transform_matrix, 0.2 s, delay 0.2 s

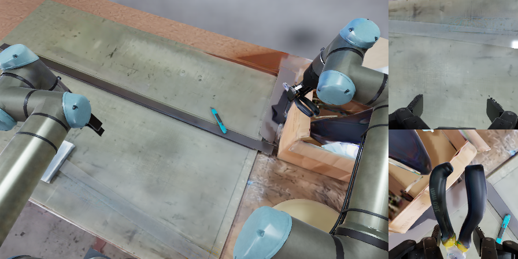R 810 -139 279, 11 12 -99, -77 64 -1, 49. L 416 460 251, 0 -25 -97, 0 97 -25, 87. Camera 220 -4 952, 42 19 -89, 40 -92 0
right matrix: -0.633 -0.766 0.112 0.810 -0.757 0.643 0.120 -0.139 -0.164 -0.009 -0.986 0.279; gripper: 0.049
left matrix: -1.000 0.002 -0.004 0.416 0.003 0.969 -0.247 0.460 0.004 -0.247 -0.969 0.251; gripper: 0.087

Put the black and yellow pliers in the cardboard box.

right matrix: -0.825 -0.538 0.171 0.835 -0.541 0.840 0.035 -0.278 -0.162 -0.064 -0.985 0.284; gripper: 0.008
left matrix: -1.000 0.002 -0.005 0.416 0.003 0.969 -0.247 0.460 0.004 -0.247 -0.969 0.251
